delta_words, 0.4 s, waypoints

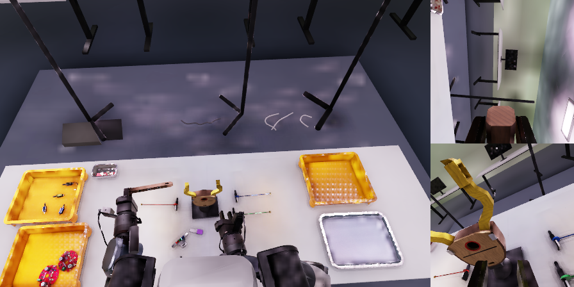R 36 1116 396, -20 23 95, 89 45 8, 27. L -389 1029 461, -17 11 98, -3 -99 10, 26. Camera 1317, -1 82 57, 100 1 0

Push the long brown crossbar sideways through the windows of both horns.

R right 0 tipaway 0 close 1 L right 31 up 3 away 3 tipaway 5 cw 4 tipleft 1 close 26
